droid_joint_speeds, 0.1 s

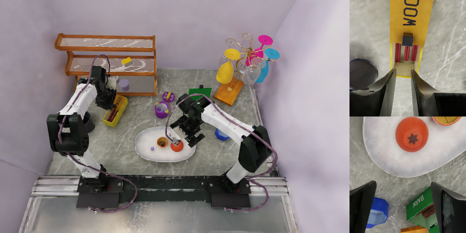R joints 40 93 75 -70 -17 -94, 217 -100 123, -17 26 -95, 72 69 5, 85. L joints 0 99 80 -52 3 12, 365 300 116, 33 -7 -94, -22 -97 0, 21. Camera -156 5 976, 48 -4 -87, 0 -100 5

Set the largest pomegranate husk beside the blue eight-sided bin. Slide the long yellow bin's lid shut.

[0.22, 0.39, 0.05, 0.10, -0.03, -0.04, 0.05, 0.01, 0.13, 0.17, 0.03, 0.04, 0.03, 0.78]
